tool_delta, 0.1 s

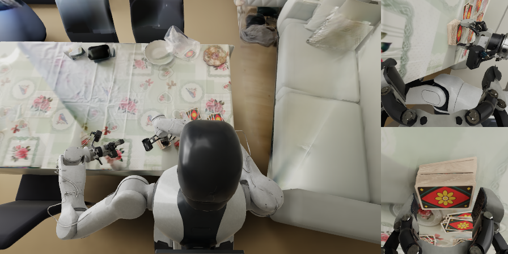R -160 1199 354, -9 100 -4, -46 -1 89, 88. L -387 1113 291, 72 58 39, 51 -82 27, 120. Camera 1228, 0 94 35, 100 0 0

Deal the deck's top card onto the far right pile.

R500500500500500499494 L500500500500500500501
